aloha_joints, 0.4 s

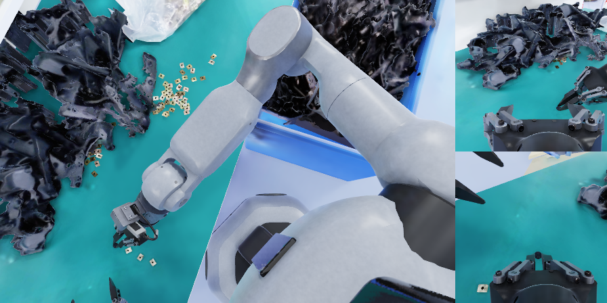R joints 8 77 -78 96 73 -26 6, 347 247 33, 11 69 -71, 99 -16 0, 12. L joints 121 -71 -70 -136 -27 30 28, 294 324 133, 77 -23 -59, -27 -96 2, 90. Camera 182 10 906, 14 -15 -98, -72 -69 0
[2.118, -1.231, -1.228, -2.378, -0.465, 0.523, 0.494, 1.00, 0.147, 1.336, -1.362, 1.679, 1.276, -0.452, 0.108, 0.13]

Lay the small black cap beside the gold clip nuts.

[2.118, -1.231, -1.228, -2.378, -0.465, 0.523, 0.494, 1.00, 0.128, 1.342, -1.350, 1.663, 1.265, -0.452, 0.108, 0.00]
